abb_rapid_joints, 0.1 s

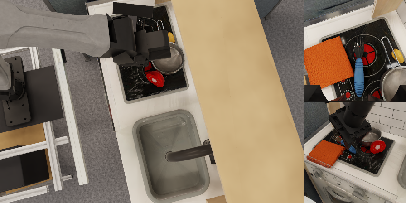R joints -6 108 75 -51 -29 -75, 357 6 50, 15 47 -87, 94 -33 -2, 42. Camera 350 -251 793, 4 16 -99, 97 -23 0
MoveAbsJ [-6.2,107.7,75.3,-51.3,-28.7,-74.7], vmax, fine, tool0;
g_MoveTo 42.5;

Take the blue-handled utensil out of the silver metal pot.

MoveAbsJ [-6.2,108.1,74.8,-50.3,-29.0,-74.8], vmax, fine, tool0;
g_MoveTo 44.0;
